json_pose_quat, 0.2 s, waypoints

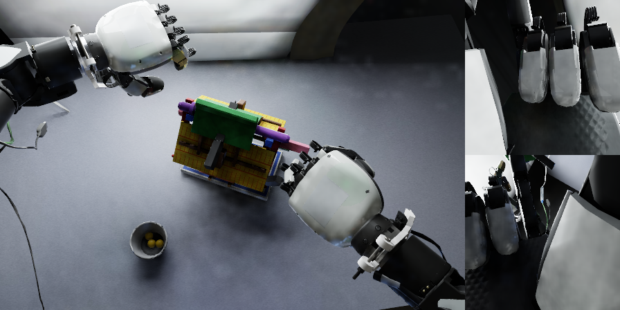R 337 -106 205, 38 1 -92, -70 -65 -30, 91, tips 17 135 79, 20 18 93, 23 74 8, 40 72 -2, 58 70 -13. L 550 123 204, -16 -51 -84, 48 -79 39, 30, tips 34 -99 70, 36 -48 77, 15 -76 6, 30 -74 -6, 46 -72 -18. Camera 166 40 744, 40 -2 -92, -6 -100 0
{"right": {"position": [0.337, -0.106, 0.205], "rotation": [0.086, -0.892, 0.407, -0.174], "gripper": 0.091, "thumb": [0.017, 0.135, 0.079], "index": [0.020, 0.018, 0.093], "middle": [0.023, 0.074, 0.008], "ring": [0.040, 0.072, -0.002], "little": [0.058, 0.070, -0.013]}, "left": {"position": [0.550, 0.123, 0.204], "rotation": [0.242, 0.934, 0.220, -0.144], "gripper": 0.030, "thumb": [0.034, -0.099, 0.070], "index": [0.036, -0.048, 0.077], "middle": [0.015, -0.076, 0.006], "ring": [0.030, -0.074, -0.006], "little": [0.046, -0.072, -0.018]}}

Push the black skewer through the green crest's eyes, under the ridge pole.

{"right": {"position": [0.337, -0.106, 0.206], "rotation": [0.086, -0.892, 0.408, -0.174], "gripper": 0.096, "thumb": [0.017, 0.134, 0.080], "index": [0.020, 0.019, 0.093]}, "left": {"position": [0.539, 0.117, 0.213], "rotation": [0.258, 0.907, 0.264, -0.203], "gripper": 0.027, "index": [0.036, -0.047, 0.077]}}
